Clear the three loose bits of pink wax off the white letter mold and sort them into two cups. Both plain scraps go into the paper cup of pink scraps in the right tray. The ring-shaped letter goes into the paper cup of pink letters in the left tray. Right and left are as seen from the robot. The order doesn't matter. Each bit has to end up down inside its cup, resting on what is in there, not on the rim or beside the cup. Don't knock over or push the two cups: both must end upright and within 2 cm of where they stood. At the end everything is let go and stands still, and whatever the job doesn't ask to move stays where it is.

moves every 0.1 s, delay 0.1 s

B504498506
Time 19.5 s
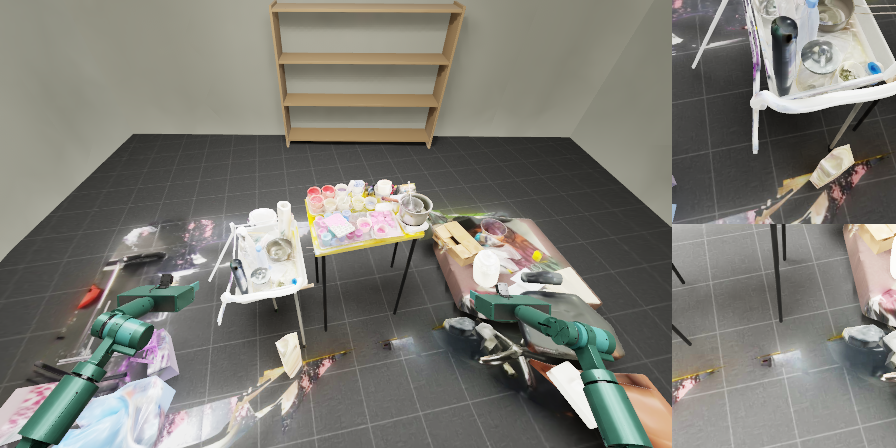C544 R623690376500570572600502499080e624636252 L389685381500566575600500500080e387635253 E500545

R498499501 B508495510
R498499500 B513493514
B516491517
R499498501 B517490517
B517490517
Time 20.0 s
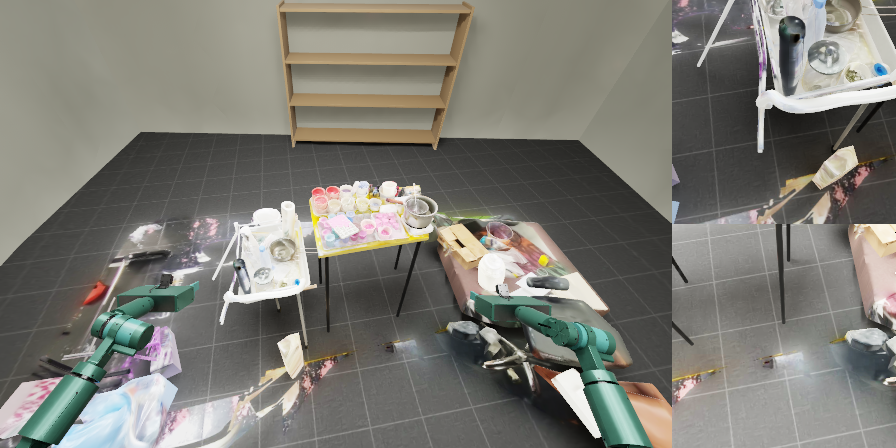C544 R623690376500570572600502499080e624636251 L389685381500566575600500500080e387635253 E500545

B516490517
B516490518
B516490518
B517490518
B517490518
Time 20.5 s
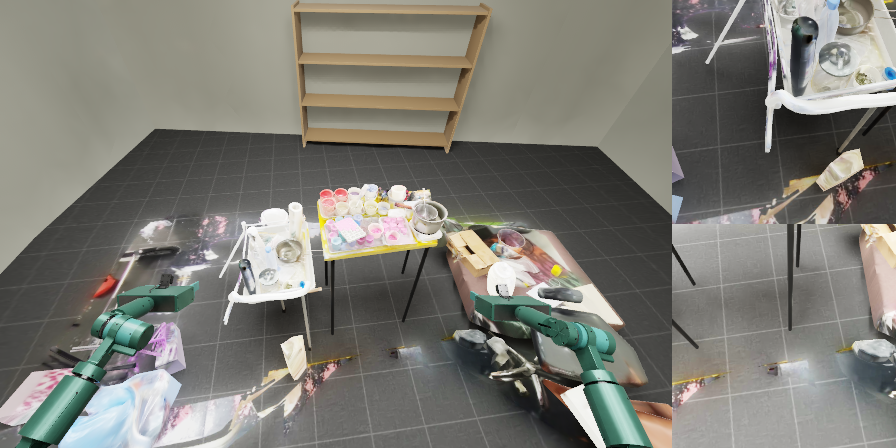C544 R623690376500570572600502499080e624636251 L389685381500566575600500500080e387635253 E500545

B517490517
B517490517
B517490517
B516490518
B516490518
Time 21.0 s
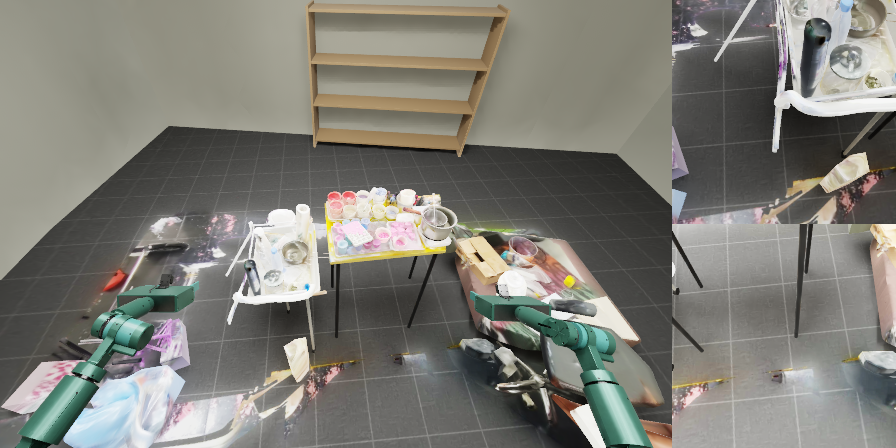C544 R623690376500570572600502499080e624636251 L389685381500566575600500500080e387635253 E500545

B516490518
B516490518
B517490517
B517490517
B517490517
